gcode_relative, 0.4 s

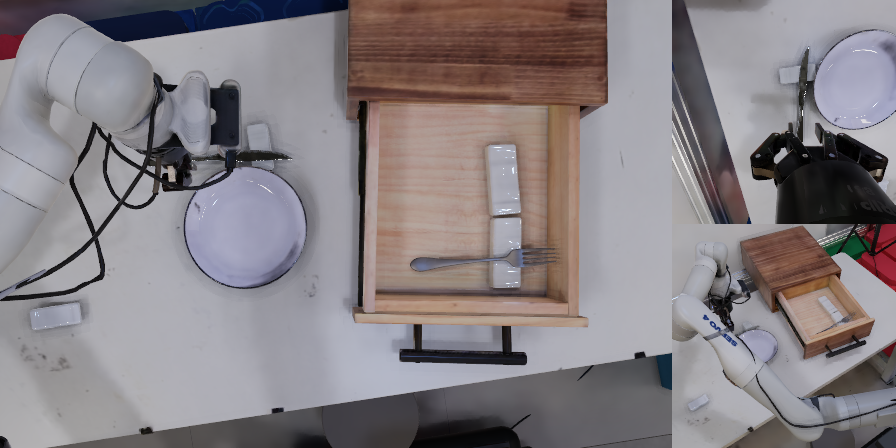R 523 334 73, 0 -1 -100, -95 -31 0, 45. Camera 418 83 1003, 7 2 -100, 27 -96 0

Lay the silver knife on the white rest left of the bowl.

G91 G1 X1.5 Y-0.4 Z1.0 A0.0 B0.0 C0.0 S45.8
